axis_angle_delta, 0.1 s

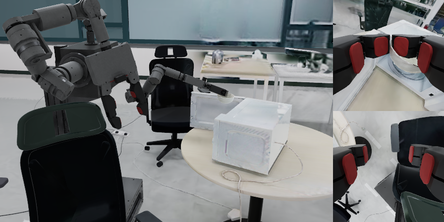R 415 -417 384, 28 2 -96, -66 -72 -21, 106. L 794 328 286, 93 12 -34, 19 -97 18, 2. Base. Camera 797 -1548 847, -19 92 -34, 98 20 0

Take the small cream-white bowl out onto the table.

right position: 0.0 0.0 0.0; rotation: 0.93 -0.28 0.24 0.1
left position: 2.7 2.9 3.3; rotation: -0.36 -0.83 0.42 0.3; gripper: 0.0
base: 0.0 0.0 0.0
